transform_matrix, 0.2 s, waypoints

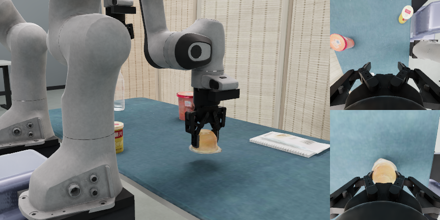R 343 -259 70, 0 0 -100, -100 0 0, 64. L 335 248 313, 0 1 -100, -100 2 0, 85. Camera -269 -895 356, 58 79 -22, 81 -59 0
right matrix: 0.002 -1.000 0.001 0.343 -1.000 -0.002 -0.001 -0.259 0.001 -0.001 -1.000 0.070; gripper: 0.064
left matrix: -0.015 -1.000 0.003 0.335 -1.000 0.016 0.012 0.248 -0.012 -0.003 -1.000 0.313; gripper: 0.085

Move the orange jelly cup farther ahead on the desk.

right matrix: 0.001 -1.000 -0.006 0.345 -1.000 -0.001 -0.001 -0.258 0.001 0.006 -1.000 0.071; gripper: 0.024
